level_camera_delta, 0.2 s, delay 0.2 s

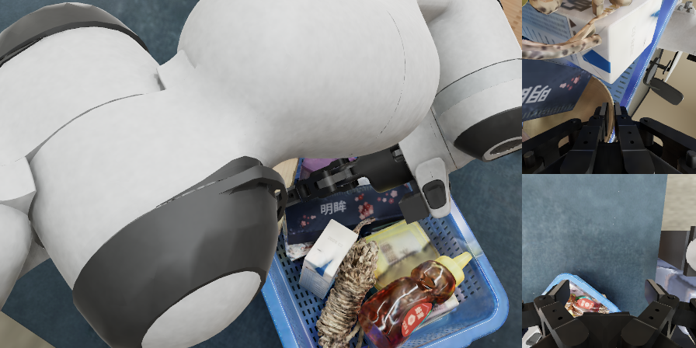R 273 468 25, 1 100 0, -48 0 -88, 85. L 33 676 306, -87 45 -19, -31 -81 -50, 7. Camera 782, 0 89 45, 100 0 0

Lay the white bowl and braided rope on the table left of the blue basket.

L500498500501505505493
